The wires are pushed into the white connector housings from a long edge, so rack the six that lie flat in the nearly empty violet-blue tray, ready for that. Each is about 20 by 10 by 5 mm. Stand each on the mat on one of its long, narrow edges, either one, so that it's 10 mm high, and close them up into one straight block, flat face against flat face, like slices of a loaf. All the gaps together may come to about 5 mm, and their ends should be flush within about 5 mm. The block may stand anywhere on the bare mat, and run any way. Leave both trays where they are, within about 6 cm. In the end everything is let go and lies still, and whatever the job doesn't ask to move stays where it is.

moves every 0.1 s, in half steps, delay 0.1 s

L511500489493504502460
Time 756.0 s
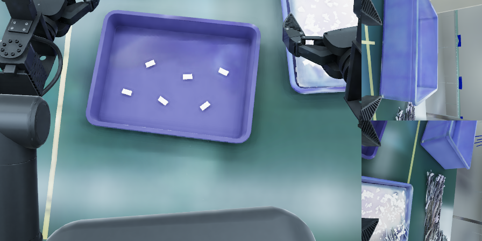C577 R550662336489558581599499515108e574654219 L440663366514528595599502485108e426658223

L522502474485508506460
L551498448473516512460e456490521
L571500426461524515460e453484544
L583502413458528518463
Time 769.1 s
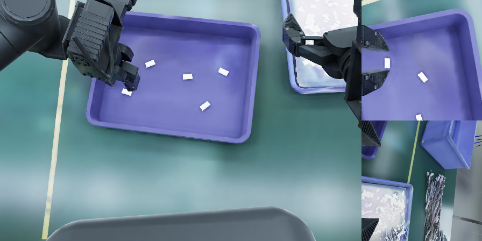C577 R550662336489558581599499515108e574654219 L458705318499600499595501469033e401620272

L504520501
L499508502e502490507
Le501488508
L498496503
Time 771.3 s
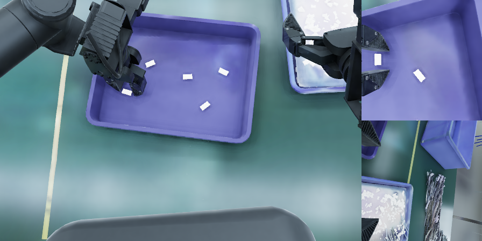C577 R550662336489558581599499515108e574654219 L460712318499600495595499468034e408620276

hold
hold
hold
L500502500500500500466
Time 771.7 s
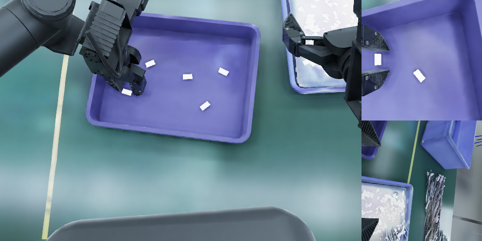C577 R550662336489558581599499515108e574654219 L460712318499600495595499468034e408620276

L500502500500500500466
L502502497500500500475
L500500497500500500482
L500500497500500500482
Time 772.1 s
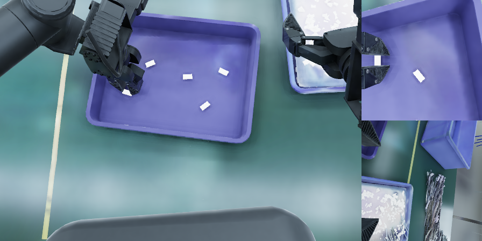C577 R550662336489558581599499515108e574654219 L460712318499600495595500468019e408620276

L498500499500500500482
L498486499
L498474499
L492444507517496498490
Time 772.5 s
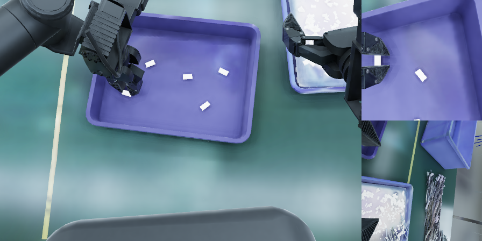C577 R550662336489558581599499515108e574654219 L460710318499600495595500468019e406620275

L486422515531494499490
L462428526549492495490
L442442539563488494490
L413466544566486493490
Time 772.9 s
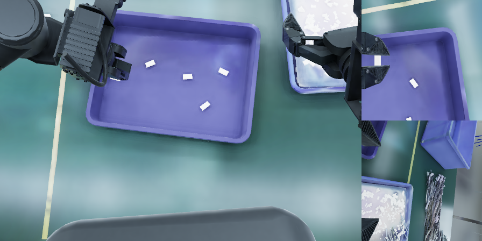C577 R550662336489558581599499515108e574654219 L453697324499597523596507475019e391617266

L406486549566490490490
L395506550564490489490
L393518549563488488490
L393542549563490488490
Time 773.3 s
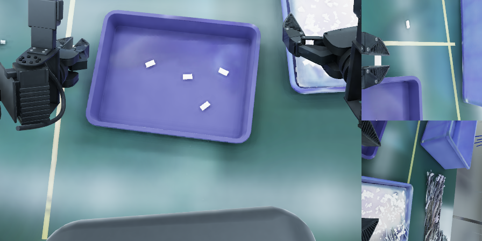C577 R550662336489558581599499515108e574654219 L434693338502573568599509488019e375615244

L392564550563492488490
L405574537555492487490
L424572529550492488490
L454550517532496495490
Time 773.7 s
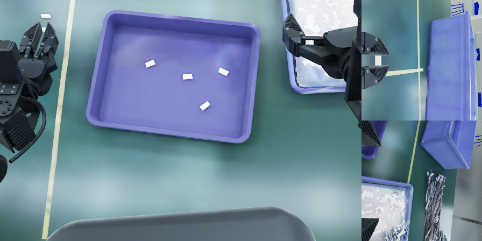C577 R550662336489558581599499515108e574654219 L415701351503534594600502496019e377625235

L472536506514496498490
L487508507507498498490
L496504502
hold
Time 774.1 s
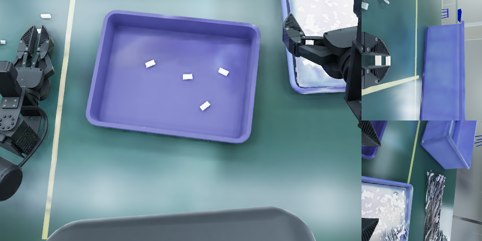C577 R550662336489558581599499515108e574654219 L410707352502523597600500498019e386636236

hold
hold
L502502517
L503508528
L502504527
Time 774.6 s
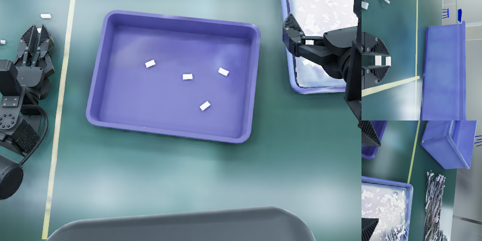C577 R550662336489558581599499515108e574654219 L411708354503524597600500497019e387637236

L498502522
L498502522
L501502521
L499500517
